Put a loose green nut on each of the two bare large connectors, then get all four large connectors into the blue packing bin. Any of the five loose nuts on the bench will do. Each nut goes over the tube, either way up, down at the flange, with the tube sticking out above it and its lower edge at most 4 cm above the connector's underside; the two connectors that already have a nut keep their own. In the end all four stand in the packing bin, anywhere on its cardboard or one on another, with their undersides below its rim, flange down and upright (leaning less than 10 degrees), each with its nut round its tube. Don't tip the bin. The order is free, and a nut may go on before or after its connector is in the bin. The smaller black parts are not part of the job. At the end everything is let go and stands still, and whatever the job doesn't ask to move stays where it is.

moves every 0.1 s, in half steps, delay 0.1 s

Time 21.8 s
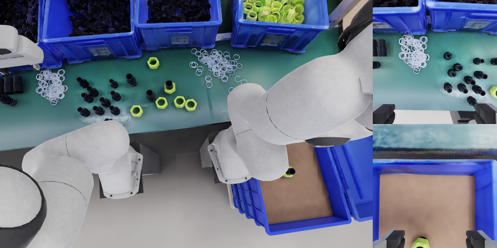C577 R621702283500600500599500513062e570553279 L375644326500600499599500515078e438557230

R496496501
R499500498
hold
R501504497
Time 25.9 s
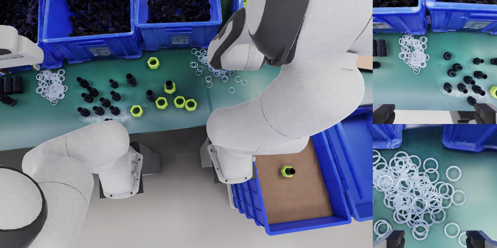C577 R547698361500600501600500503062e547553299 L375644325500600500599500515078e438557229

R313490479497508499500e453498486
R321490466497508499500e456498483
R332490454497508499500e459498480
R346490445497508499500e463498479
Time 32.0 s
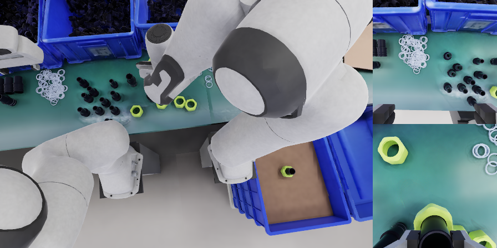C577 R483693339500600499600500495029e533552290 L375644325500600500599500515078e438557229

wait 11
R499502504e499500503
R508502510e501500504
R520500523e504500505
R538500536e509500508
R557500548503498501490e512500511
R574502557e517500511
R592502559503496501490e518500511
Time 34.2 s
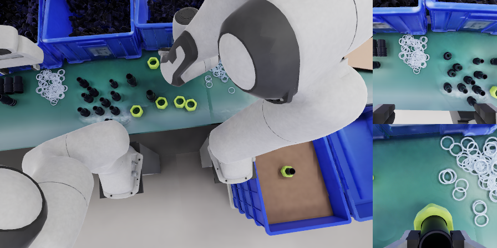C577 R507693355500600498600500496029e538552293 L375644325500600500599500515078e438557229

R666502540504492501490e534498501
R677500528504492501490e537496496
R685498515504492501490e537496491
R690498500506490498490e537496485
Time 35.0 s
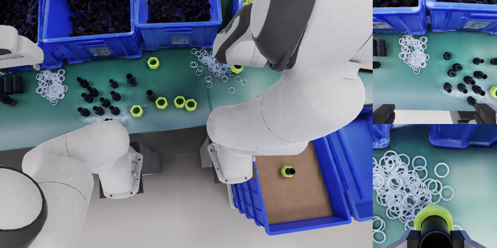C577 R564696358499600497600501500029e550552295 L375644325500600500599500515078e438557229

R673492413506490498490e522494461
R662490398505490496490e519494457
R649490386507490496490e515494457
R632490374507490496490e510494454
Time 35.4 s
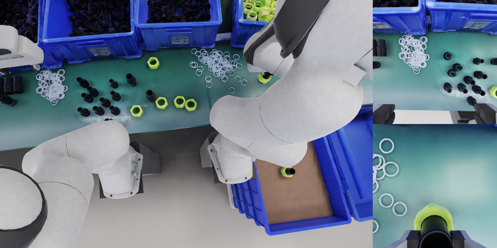C577 R588696347498600497600502503029e555552292 L375644325500600500599500515078e438557229

R619492366504490494490e506494456
R604492359504490494490e502494455
R591492357504490494490e498494458
R575492356504490494490e492494458
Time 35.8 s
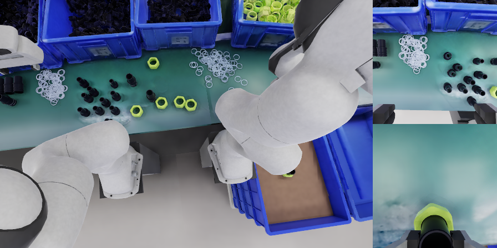C577 R607696327497600498600503506029e559552288 L375644325500600500599500515078e438557229

R560490359502490495490e489494462
R544490364502492495490e485494463
R532490373502492493490e482494466
R521490383502492493490e479494469
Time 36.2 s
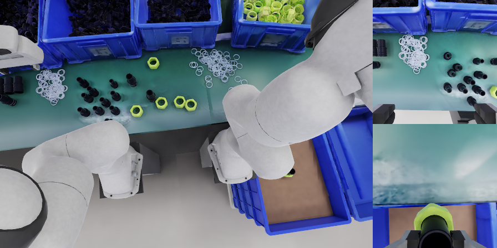C577 R617697305497600499600503509029e561552283 L375644325500600500599500515078e438557229

R512490394502492493490e478496474
R506490405502494493490e478496478
R502490419502494493490e476496481
R498490433500494494490e478496484
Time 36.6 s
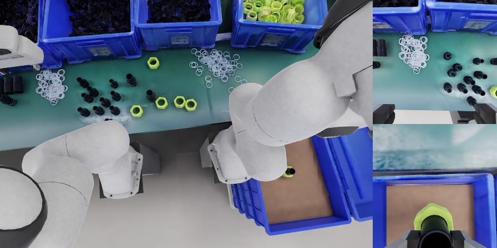C577 R621697288497600500599503511029e561551279 L375644325500600500599500515078e438557229

R496490451500496494490e477496489
R493490468500496494490e478496493
R494490483500496494490e477496495
R494490494500496494490
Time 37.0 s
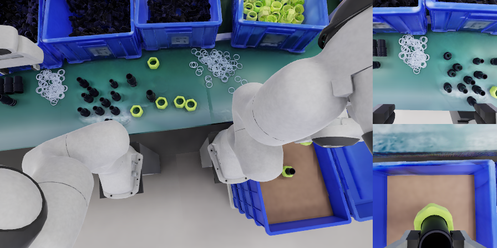C577 R621697282497600500599503512029e561551278 L375644325500600500599500515078e438557229

R496490499500498494490
R496490499500498494490
R496490499500498494490
R496490499500498494490
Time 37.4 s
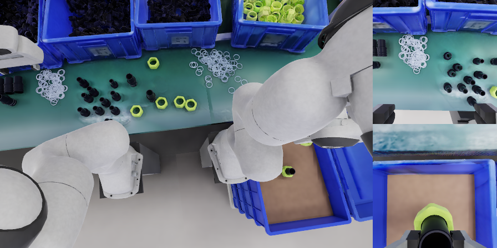C577 R621697281497600500599503512029e561551278 L375644325500600500599500515078e438557229

R496492499
R497496499
hold
hold
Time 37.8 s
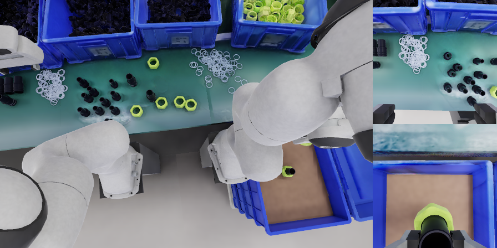C577 R620696281500600500599500513029e558551277 L375644325500600500599500515078e438557229

hold
hold
hold
hold
hold
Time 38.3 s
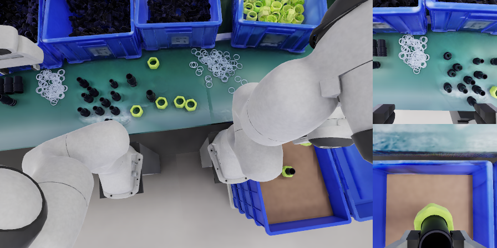C577 R620695281500600500599500513029e558551277 L375644325500600500599500515078e438557229

hold
hold
hold
hold
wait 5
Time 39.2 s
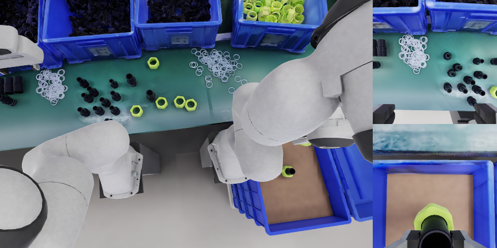C577 R620696281500600500599500513029e558551277 L375644325500600500599500515078e438557229

hold
hold
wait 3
R499524484
R500548468
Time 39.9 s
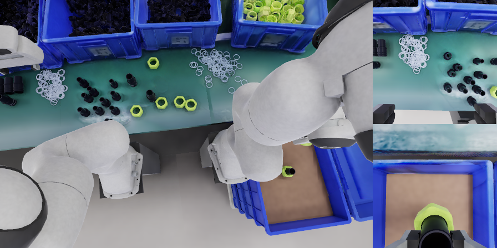C577 R620696281500600500599500513029e561551277 L375644325500600500599500515078e438557229

R499552466
R497570461
R502582461
R504570469
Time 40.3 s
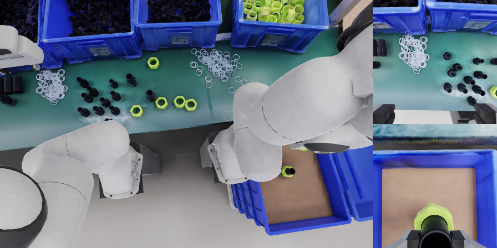C577 R620704276501600500599499512029e572554276 L375644325500600500599500515078e438557229

R504582475
R505590484
R506576492
R504580499
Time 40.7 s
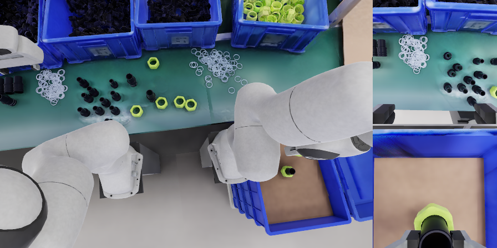C577 R620714271500600500599500512029e587561274 L375644325500600500599500515078e438557229

R505582502
R506578504
R506572504
R505560502
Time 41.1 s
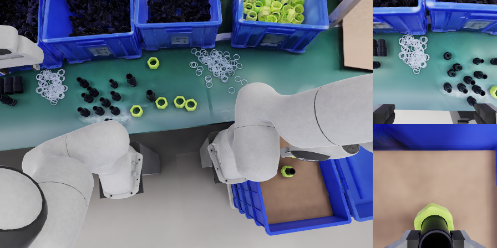C577 R620723271500600500599500512029e599569273 L375644325500600500599500515078e438557229

R505548502
R505534502
R506524504
R506516504
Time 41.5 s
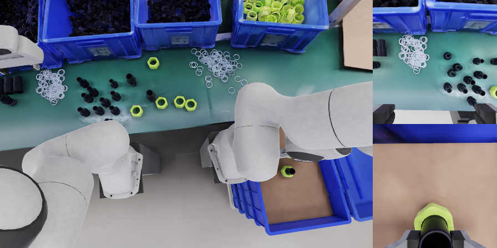C577 R620730271499600500599501512029e607577272 L375644325500600500599500515078e438557229

R506510504
R506506504
R506502504
R503500503499498498536
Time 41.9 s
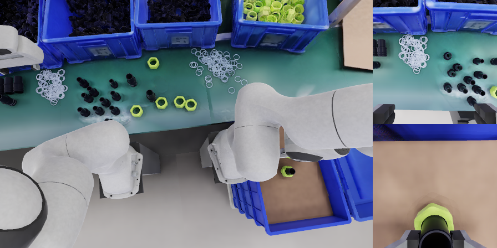C577 R620732271499600500599501512029e608579272 L375644325500600500599500515078e438557229

R503500503499498498536
R503500503499498498528
R501500504500498500507
hold
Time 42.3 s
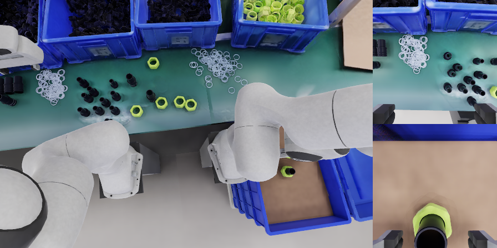C577 R620732272500600500599500513065e609579272 L375644325500600500599500515078e438557229

hold
hold
hold
hold
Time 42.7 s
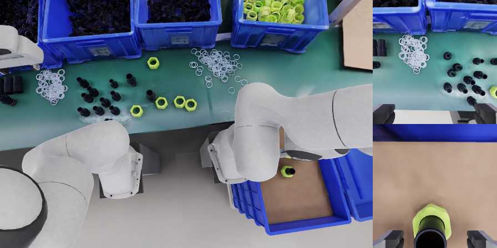C577 R620732272500600500599500513064e609579272 L375644325500600500599500515078e438557229

R500480500500500500510
R500460500500500500510
R501426502500500500507
R498394505
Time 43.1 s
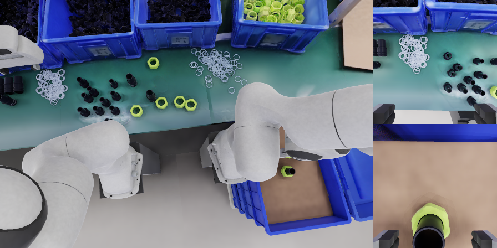C577 R621730272500600500599500513073e605576272 L375644325500600500599500515078e438557229

R494370513
R488356519
R484352527
R480354534
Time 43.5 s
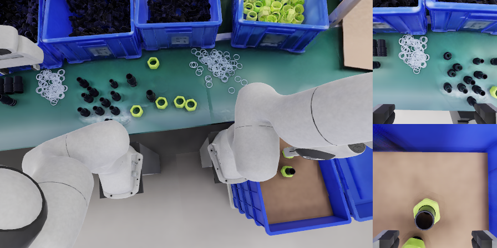C577 R623718272500600500599500513073e593565274 L375644325500600500599500515078e438557229

R476390529
R474426524
R471458514
R473480507
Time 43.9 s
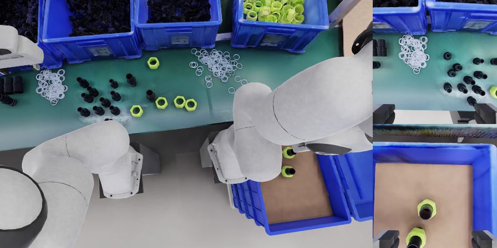C577 R624703275501600500599499514073e574555277 L375644325500600500599500515078e438557229

R477490506
R481492506
R486492509
R492490507
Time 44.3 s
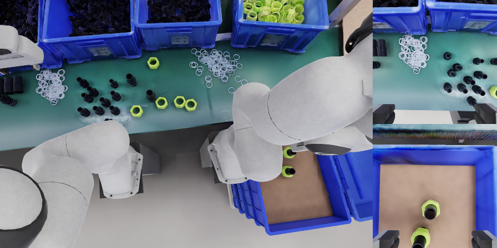C577 R621703275500600500599500514073e571554277 L375644325500600500599500515078e438557229

R495492504
R498496501
hold
hold
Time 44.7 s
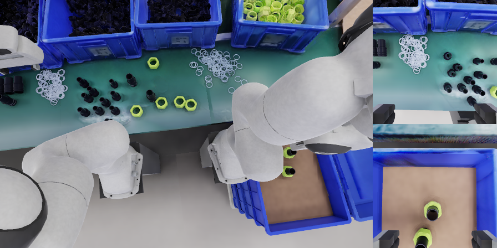C577 R620701276500600500599500513073e568553277 L375644325500600500599500515078e438557229

hold
hold
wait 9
R504502499
R504500499
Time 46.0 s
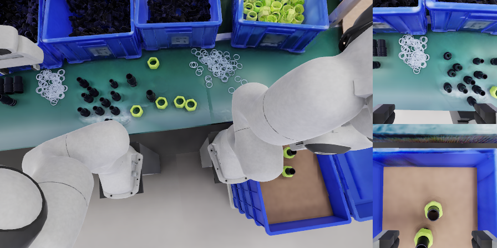C577 R620702276499600500599501513073e568553277 L375644325500600500599500515078e438557229

R506500498
R505500502e501500502
R502500512500498500500e501500504
R501500527500494500500e501500508
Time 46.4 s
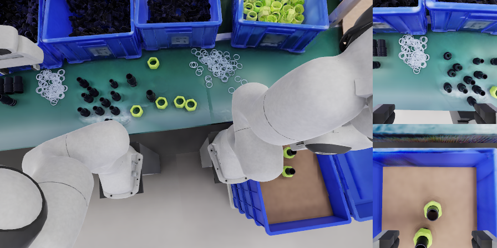C577 R621702276499600500599501513073e568553277 L375644325500600500599500515078e438557229

R497500547500490500500e499500515
R494500570500486500500e499500522
R491500590500482500500e496500527
R483500603500480500500e496500531
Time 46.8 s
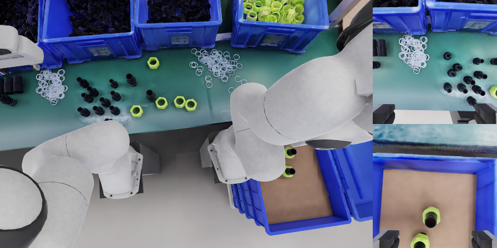C577 R620702282499600500598501519073e568553279 L375644325500600500599500515078e438557229

R474500615500478500500e493500534
R464500624500474500500e490500537
R451500635500472500500e486500541
R437500642500470500500e481500543
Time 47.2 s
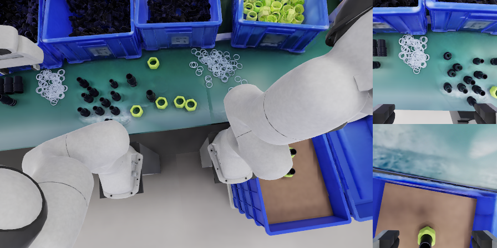C577 R616702301499600500594501533073e567553284 L375644325500600500599500515078e438557229

R421502645500468500500e477500544
R404502645500464500500e473500543
R387502640500462500500e468500543
R370502633500462500500e461500541
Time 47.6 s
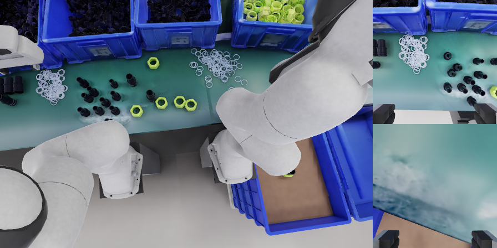C577 R604702323499600500586501551073e564553291 L375644325500600500599500515078e438557229

R356500623502462499500e456500538
R342500611502460499500e452500533
R330500596502460499500e448500528
R320500579502460499500e445500523
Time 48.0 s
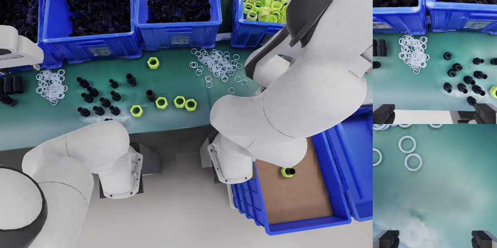C577 R586702339499600499575501567073e558553296 L375644325500600500599500515078e438557229

R313502558502462499500e443500518
R308502538502462499500e441500514
R308502519502462499500e441500507
R312500499502462499500e443500500
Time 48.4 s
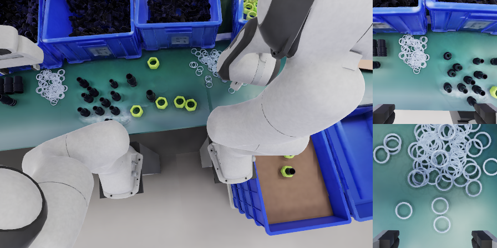C577 R558702349500600499558501581073e550553299 L375644325500600500599500515078e438557229

R320500481502462499500e445500493
R330500467503462501500e447500488
R342500453503464501500e452500485
R353500441503468501500e456500481
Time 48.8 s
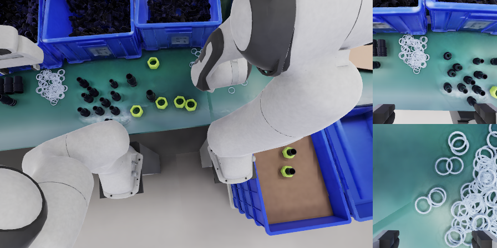C577 R527702347500600499537501593073e540553298 L375644325500600500599500515078e438557229

R365500432503470501500e459500478
R377500426503472501500e462500477
R391500423503474501500e466500476
R406500424503476501500e471500476
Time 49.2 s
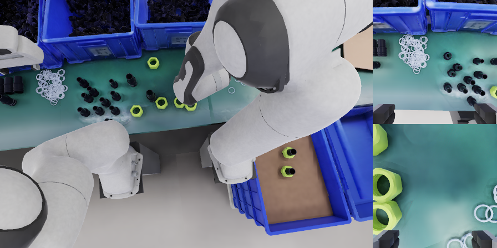C577 R509702340501600499523501597073e535553296 L375644325500600500599500515078e438557229

R420500428503480501500e476500479
R437500435503482501500e480500479
R453500444503486501500e486500484
R468500456503490501500e489500487
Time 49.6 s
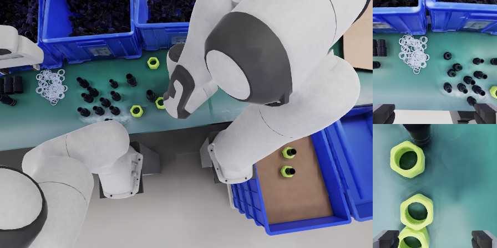C577 R496702329501600499510501599073e531553293 L375644325500600500599500515078e438557229

R481500469503494503500e495500491
R494500481e498500494
R500500487
R503500490
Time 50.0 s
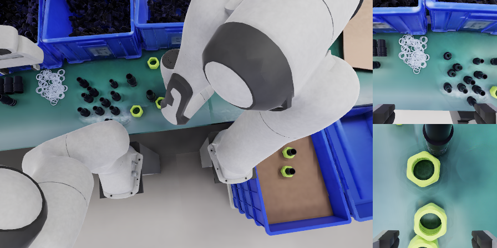C577 R493703326501600499507501600073e530553292 L375644325500600500599500515078e438557229

R501500491
R501500491
R501500491
R501500491
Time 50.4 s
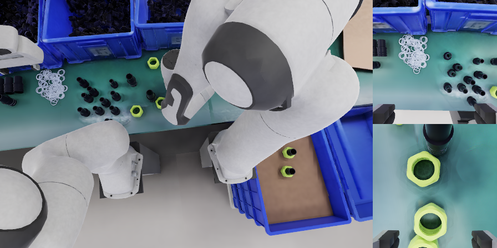C577 R493703326500600500507500600073e530553292 L375644325500600500599500515078e438557229

R499500492
R498498494
R497498497
hold
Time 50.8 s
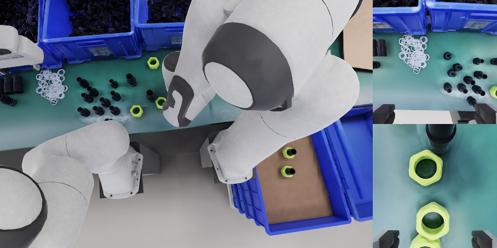C577 R493703325500600500507500600073e529553292 L375644325500600500599500515078e438557229

hold
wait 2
R503526497
R508554493500502500500
R508568493
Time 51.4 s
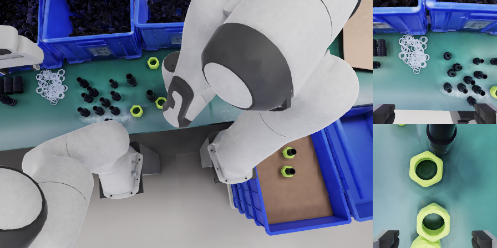C577 R493704325499600501507499600073e527554294 L375644325500600500599500515078e438557229

R509576495497504497500
R506562500497504497500
R501546508
R498530511497502499489
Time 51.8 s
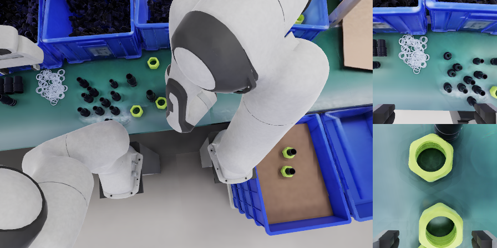C577 R495711323499600501508500600073e520558300 L375644325500600500599500515078e438557229

R496518512497502499489
R496512512
R498510513499502498507
R500508513
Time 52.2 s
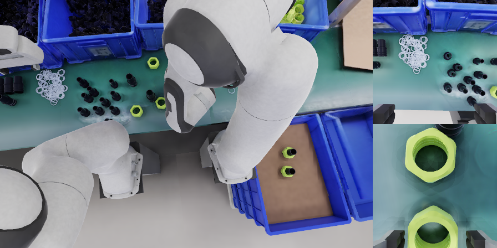C577 R494713323499600500508500600062e517560303 L375644325500600500599500515078e438557229

R501508510
R503506508
R504504505499500498476
R503502503500500500476
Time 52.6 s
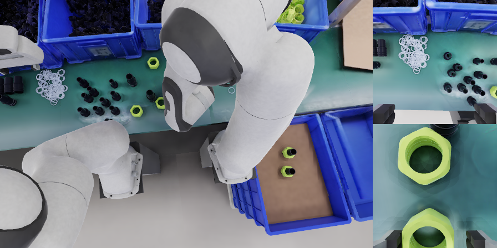C577 R494714324500600500510500600055e516561304 L375644325500600500599500515078e438557229

R503500503500498500489
R503498501500498500492
R503498501500498500492
R502498499500500500492
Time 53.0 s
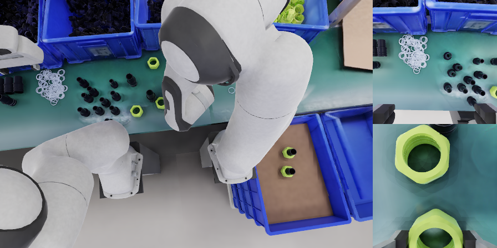C577 R494714324500600500509500600047e516561304 L375644325500600500599500515078e438557229

R496474501
R491450503
R489424506500510500490
R487402506500518500490
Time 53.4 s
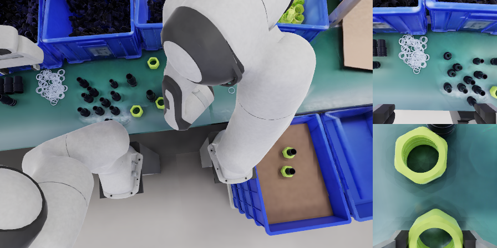C577 R494712325501600499510501600047e520559301 L375644325500600500599500515078e438557229

R487390505501532502490
R487386498501542502490
R471396491503548501490
R460408488503550501490
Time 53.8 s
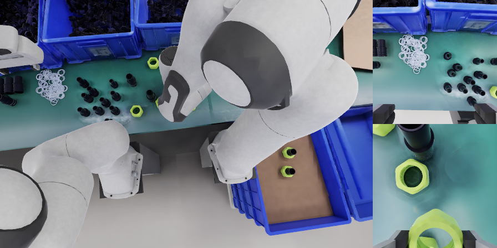C577 R491699329500600499527501596047e531553290 L375644325500600500599500515078e438557229

R440436487503552501490
R425460490502552499490
R415480493499552498490
R411492494497552499490
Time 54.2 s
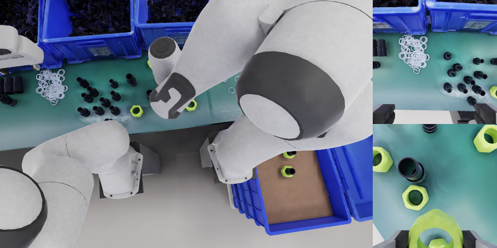C577 R483691329499600501548500588047e537551284 L375644325500600500599500515078e438557229

R432500494497538497490
R437506494497534497490
R442508492497532497490
R445508493497532497490
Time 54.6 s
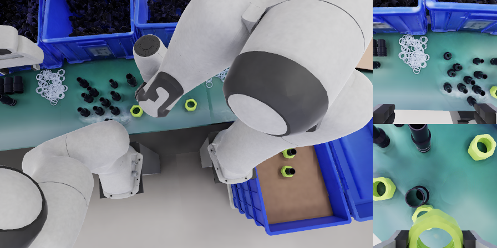C577 R474690330498600501563500577047e533552286 L375644325500600500599500515078e438557229

R452506491497526497490
R459508491499526496490
R465508491499526496490
R470510491499524496490
